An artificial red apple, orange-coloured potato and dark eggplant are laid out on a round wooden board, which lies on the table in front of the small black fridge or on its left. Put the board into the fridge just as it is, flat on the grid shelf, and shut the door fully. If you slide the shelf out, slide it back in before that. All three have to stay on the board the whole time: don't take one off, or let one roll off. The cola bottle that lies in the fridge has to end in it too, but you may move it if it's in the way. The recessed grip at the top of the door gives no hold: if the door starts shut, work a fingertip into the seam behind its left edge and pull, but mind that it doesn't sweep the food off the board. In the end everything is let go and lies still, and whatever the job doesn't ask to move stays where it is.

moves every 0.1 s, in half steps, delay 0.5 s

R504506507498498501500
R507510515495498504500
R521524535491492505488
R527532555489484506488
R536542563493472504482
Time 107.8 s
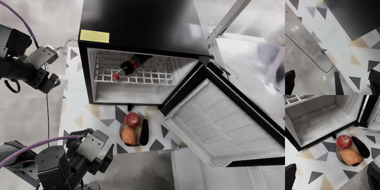C562 R499640271540552575588502452090 L447643325525587542586500450090

R535540567497460503488
R521526560503456500494
R522520555506452498487
R528524547507452496487
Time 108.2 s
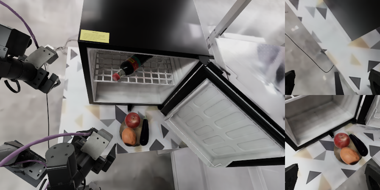C562 R505644273543558570585502447078 L447643325525587542586500450090

R543534537507454496493
R548536528509454495485
R544534526513450497485
R545532523516450497492
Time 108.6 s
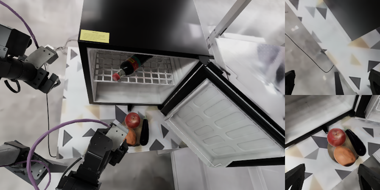C562 R514653278534564569589501454061 L447643325525587542586500450090

R528518521516456495500
R531518522519458495487
R538514518522460495487
R554526515520462499493
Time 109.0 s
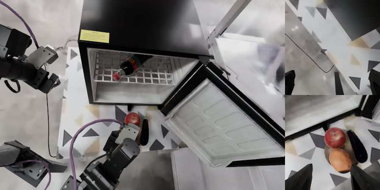C562 R524661279525567570593504463044 L447643325525587542586500450090

R544514513519468498500
R545502520522468492495
R552500525525470490495
R564514525523470494500
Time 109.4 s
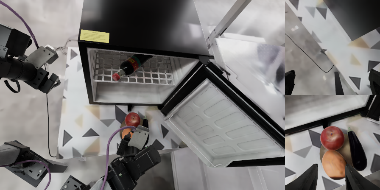C562 R533669280510565575597509479027 L447643325525587542586500450090

R552514519519476495500
R546516522519476495500
R546518524518478493500
R556532527517478496500
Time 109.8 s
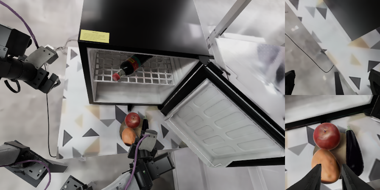C562 R541676281500563578598513489024 L447643325525587542586500450090

R543528521516482497500
R538532521516482497500
R537536524515482496500
R544548529513480497500
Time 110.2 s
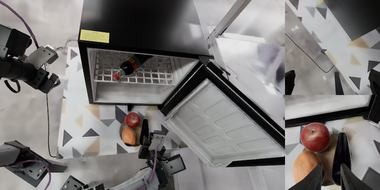C562 R552683283492558581599514500023 L447643325525587542586500450090

R533542522512484498500
R525540521512486498500
R518534519513486500500
R519534520513488500500
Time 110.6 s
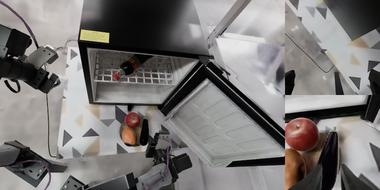C562 R559691286487557581599514507023 L447643325525587542586500450090

R515534519511488501500
R505526516510490502500
R504516515510492502500
R502510512508494504500
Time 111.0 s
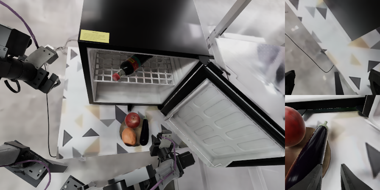C562 R565700288482556581598513514023 L447643325525587542586500450090

R499510511509494505500
R499512511509494505500
R498512510508494506500
R498512510508494506500
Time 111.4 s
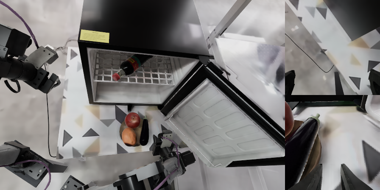C562 R568707290479555581598511518023 L447643325525587542586500450090

R496510511508494506500
R493504511508496506500
R491500508508496506500
R488496507508496506500
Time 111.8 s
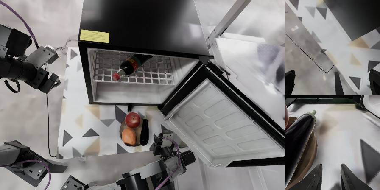C562 R570710291479555581598510519023 L447643325525587542586500450090

R488496507506496508500
R488496507506498508500
R489496509506498508500
R489498506506498508500
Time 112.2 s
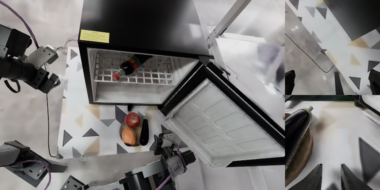C562 R571712291478555581597509520023 L447643325525587542586500450090

R491500505505498506500
R493500504
R494498502
hold
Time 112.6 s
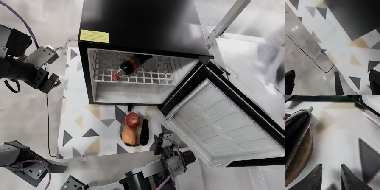C562 R571711291478554581597509521023 L447643325525587542586500450090

hold
hold
hold
hold
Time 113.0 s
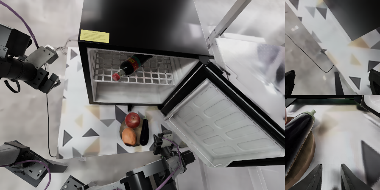C562 R570711292476551583597511522023 L447643325525587542586500450090

R507504505499504498500
R510508512499506496500
R503516526499510496500
R495524535499514496500
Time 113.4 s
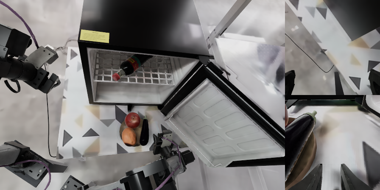C562 R570711292475551583597511522023 L447643325525587542586500450090

R484526531499512498500
R486514527497512497500
R496500517498510491500
R492496506495510491500
R480496501494508492500
R470494498492508494500
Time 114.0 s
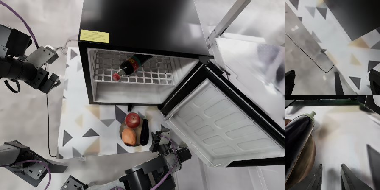C562 R567715296476550583597513520023 L447643325525587542586500450090

R456494500492506494500
R449494501492506494500
R443494503492506494500
R442494501494506492500
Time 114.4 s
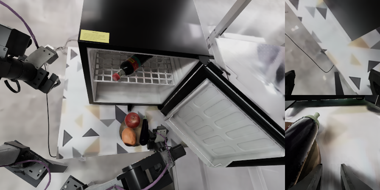C562 R563716299478549584598512518023 L447643325525587542586500450090

R442492501495506494500
R442492501495508494500
R443492503495508494500
R444492504494508492500
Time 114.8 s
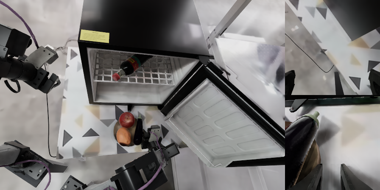C562 R555716299478551583598512518022 L447643325525587542586500450090

R446492503495508491500
R447492502495510491500
R447492502496510493500
R451492504498510491500
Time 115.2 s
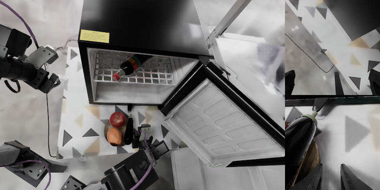C562 R542716299477553582597513519022 L447643325525587542586500450090

R473492504499510493500
R480492504499510493500
R486492501499512493500
R480492501499510493500
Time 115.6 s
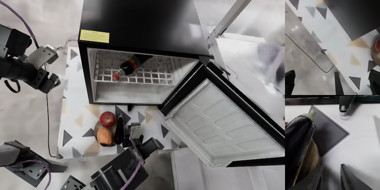C562 R530716299476555580597513520022 L447643325525587542586500450090

R481492502499508493500
R491492502501508494500
R496492501501508494500
R496492498501508494500
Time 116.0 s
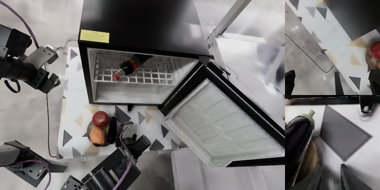C562 R522716300477557579597513519022 L447643325525587542586500450090

R492494499501506494500
R490494498501504494500
R492494499501504494500
R497494497501506494500
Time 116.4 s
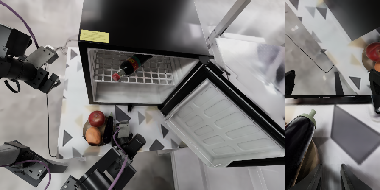C562 R517716300477557578597513519022 L447643325525587542586500450090

R502494499501506494500
R506494498501506494500
R506494498501506494500
R506494498501506494500
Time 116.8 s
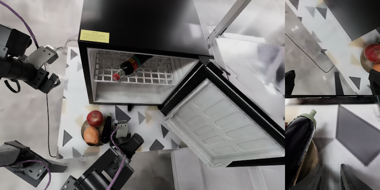C562 R515716300476558578597513520022 L447643325525587542586500450090

R506494498501506494500
R507494499502506496500
R507494502
R507494505
R507494505
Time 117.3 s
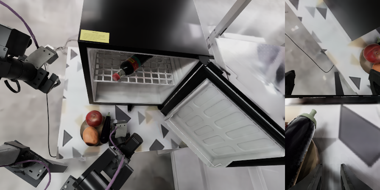C562 R514716300476558578597513520022 L447643325525587542586500450090

R505494503
R504496502
hold
hold
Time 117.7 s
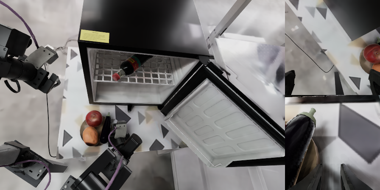C562 R514716299478559578598513518022 L447643325525588542586500450090

hold
hold
hold
R497500500499502498500
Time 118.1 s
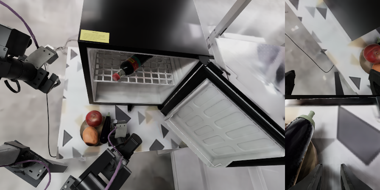C562 R515715300479558579598511518022 L447643325525588542586500450090

R487500500499504498500
R476498502
R463498505500504500500
R453498505498506501500
R443500503498506504500
R441498504498506504500
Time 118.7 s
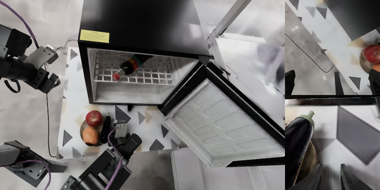C562 R515715299480558579598511517022 L447643325525588542586500450090

R444498504498508504500
R444498504500508503500
R443498506500508503500
R443498506500508503500
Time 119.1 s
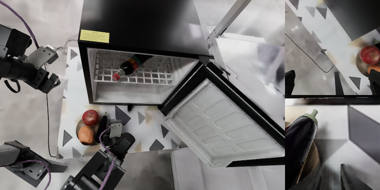C562 R508715299481559578598510516022 L447643325525588542586500450090

R444496507500508503500
R447494507500506503500
R453494505501504504500
R454496504501502504500
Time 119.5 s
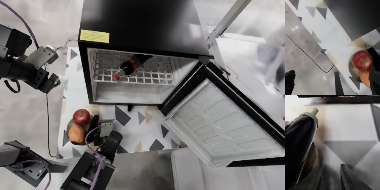C562 R497716299481561577598511516022 L447643325525588542586500450090

R468496503
R480496504
R508488506
R525480508503502503500
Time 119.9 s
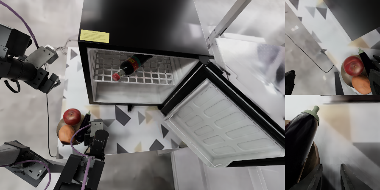C562 R486716299480562576598512516022 L447643325525588542586500450090

R543460514503504510500
R552448519502504519500
R547428526504506530505
R537418524505506540505
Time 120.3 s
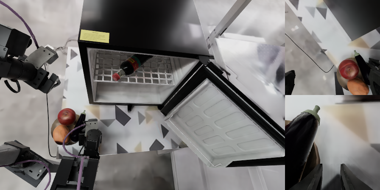C562 R481716299479562576598513516022 L447643325525588542586500450090

R524414514502506550505
R521410506502508556500
R514408499500508560500
R512406495501508561500
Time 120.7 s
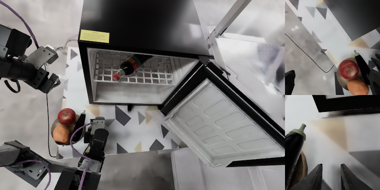C562 R490708302482557580598517510023 L447643325525588542586500450090

R506404495499508562506
R505402493501508564506
R505400496499508565506
R503400497499508565500
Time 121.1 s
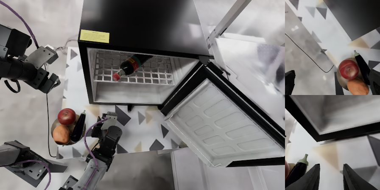C562 R497693305478547585593536504029 L447643325525588542586500450090

R504402505498508564505
R505402509498508564500
R510402518498508564500
R514402527497508562500
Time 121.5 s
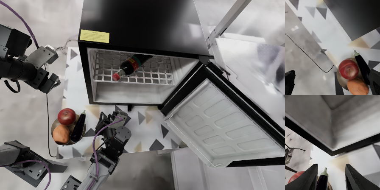C562 R501677305473537589581559500035 L447643325525588542586500450090

R520406543497508562500
R527414558494508562500
R529436564493508555500
R527450558496506542500
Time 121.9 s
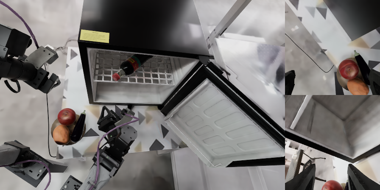C562 R502663306470528591560580496040 L447643325525588542586500450090

R521458550500504531500
R516464544503502523500
R513466538504502517500
R510470531505502509500
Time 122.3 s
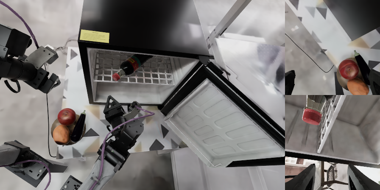C562 R506650312468520593534594491040 L447643325525588542586500450090

R510470528505502506500
R510474528505502503500
R513478531505502503500
R513480531505502503500
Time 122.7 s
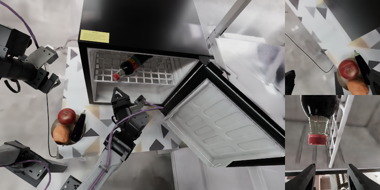C562 R509646319468518593516598487040 L447643325525588542586500450090

R513478531505502503500
R512478527506502501500
R509480521506502498500
R508482516505502496500
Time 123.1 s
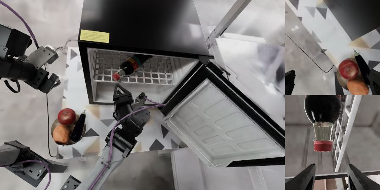C562 R510644321467516593510599487040 L447643325525588542586500450090

R507484515505502496500
R507484515505502496500
R507486515505502496500
R506488511
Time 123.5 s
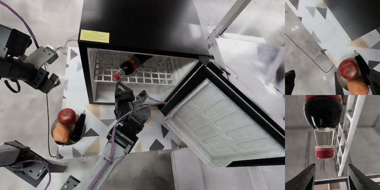C562 R510643324467515593507599487040 L447643325525588542586500450090

R505494506
R503498503
hold
hold
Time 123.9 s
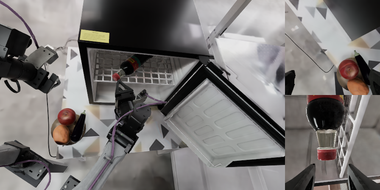C562 R511642325468514594507599488040 L447643325525588542586500450090

hold
hold
R498498501
R498498504
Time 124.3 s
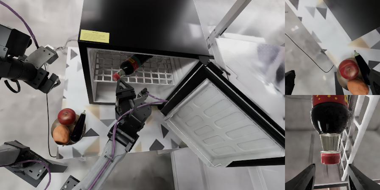C562 R511641326468513594508599489040 L447643325525588542586500450090

R495496509
R494498515500502500500
R491502523
R492504528
R493504532
R495504532
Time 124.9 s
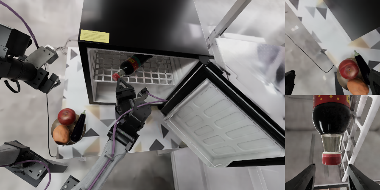C562 R511641326468513594508599489040 L447643325525588542586500450090

R494502528
R495502525
R495502519
R497500515500500500500
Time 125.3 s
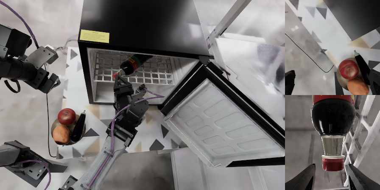C562 R509641330468513594509599489040 L447643325525588542586500450090

R499500508500500500460
R503500503498500501460
R501498502501500502471
R502496499501502502471
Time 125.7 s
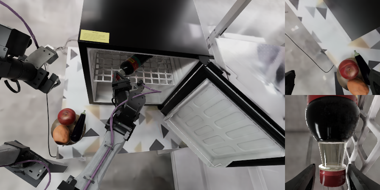C562 R507642335468514594509599489040 L447643325525588542586500450090

R502496499501502502471
R502494499
R502490499
R502480499504500505490
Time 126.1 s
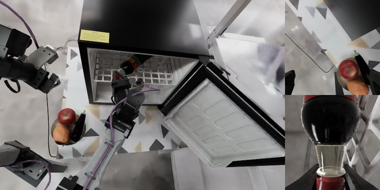C562 R507642336468514594509599488030 L447643325525588542586500450090

R502470499505500506490
R502460499506500508490
R502454499509500508490
R502450499511500507490
R502446499512500505490
R500446497513500503490
R500448497513500500490
R499454496513500497490
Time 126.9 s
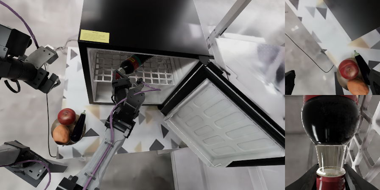C562 R507641336468513594506599488030 L447643325525588542586500450090

R499456496513500494490
R501458494513500494490
R498458494513498494490
R498458494515498493490
